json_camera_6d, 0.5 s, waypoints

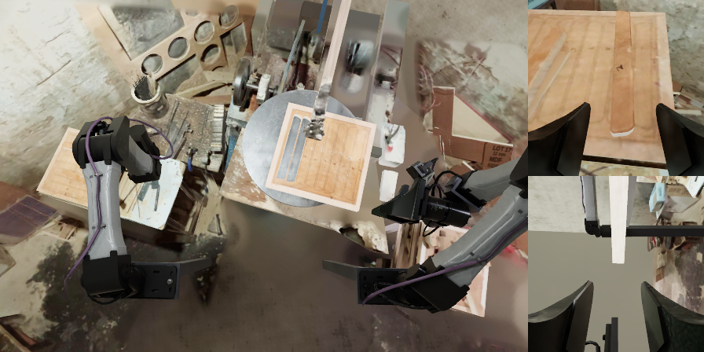R 287 81 761, -96 -26 7, 1 23 97, 50. L -519 -76 1035, -97 -13 21, 19 -94 30, 68. Camera 773, -1 -22 -97
{"right": {"position": [0.287, 0.081, 0.761], "rotation": [0.274, -0.937, 0.216, 0.008, 0.227, 0.974], "gripper": 0.050}, "left": {"position": [-0.519, -0.076, 1.035], "rotation": [-0.161, -0.330, -0.930, 0.190, -0.935, 0.299], "gripper": 0.068}}

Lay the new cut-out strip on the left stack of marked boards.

{"right": {"position": [0.287, 0.081, 0.761], "rotation": [0.275, -0.937, 0.216, 0.008, 0.227, 0.974], "gripper": 0.050}, "left": {"position": [-0.481, -0.077, 0.989], "rotation": [-0.163, -0.342, -0.925, 0.192, -0.931, 0.310], "gripper": 0.068}}
